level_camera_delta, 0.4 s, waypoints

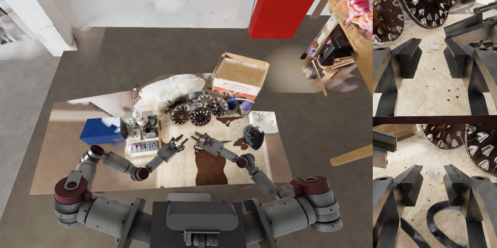R 64 1159 449, -70 39 59, 67 7 74, 27. L -9 1139 423, 60 38 70, 76 0 -65, 29. Camera 1191, 1 91 42, 100 -1 0

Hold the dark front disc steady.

R498501502500500500501 L500500500500500500501
